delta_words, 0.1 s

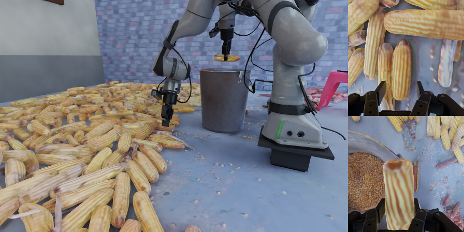R 331 4 1246, 15 94 32, 44 -35 83, 52. L -46 341 934, -18 92 -35, 23 39 89, 58. Camera 429, 0 30 95, 100 0 0

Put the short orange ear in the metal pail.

R right 11 down 1 near 4 tipnear 1 close 41 L left 8 up 1 away 5 tipleft 1 open 1
